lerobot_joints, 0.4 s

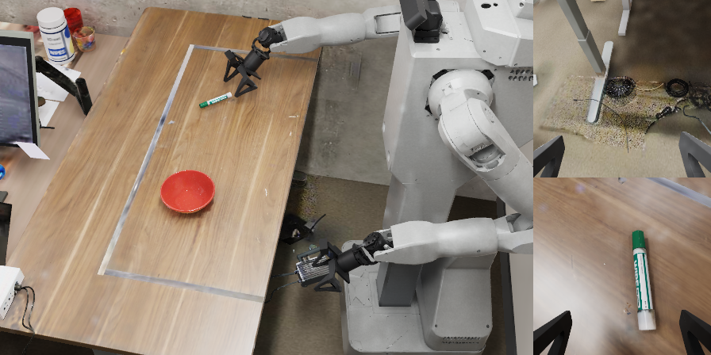R joints -4 -55 10 102 -45 -45 16, 609 -373 65, 63 34 -69, 45 -89 -2, 85. L joints -43 7 4 -123 0 28 -1, 338 289 -97, 79 8 -61, -1 -99 -15, 89. Torso joints -255. Base. Head 0 50. Camera 478 1371 1556, 1 -66 -75, -100 -1 0
{"right_j1.pos": -3.7, "right_j2.pos": -55.2, "right_j3.pos": 10.2, "right_j4.pos": 102.0, "right_j5.pos": -44.6, "right_j6.pos": -45.4, "right_j7.pos": 16.2, "right_grip.pos": 95, "left_j1.pos": -42.8, "left_j2.pos": 7.4, "left_j3.pos": 4.3, "left_j4.pos": -122.8, "left_j5.pos": 0.4, "left_j6.pos": 28.3, "left_j7.pos": -1.3, "left_grip.pos": 99, "t1.pos": -255.3, "forward.pos": 0.0, "left.pos": 0.0, "turn_left.pos": 0.0, "pan.pos": 0.0, "tilt.pos": 49.6}

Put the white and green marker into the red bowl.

{"right_j1.pos": -13.1, "right_j2.pos": -55.2, "right_j3.pos": 19.7, "right_j4.pos": 93.4, "right_j5.pos": -41.4, "right_j6.pos": -41.3, "right_j7.pos": 21.0, "right_grip.pos": 79, "left_j1.pos": -42.8, "left_j2.pos": 7.4, "left_j3.pos": 4.3, "left_j4.pos": -122.8, "left_j5.pos": 0.4, "left_j6.pos": 28.3, "left_j7.pos": -1.3, "left_grip.pos": 99, "t1.pos": -255.3, "forward.pos": 0.0, "left.pos": 0.0, "turn_left.pos": 0.0, "pan.pos": 0.0, "tilt.pos": 49.4}
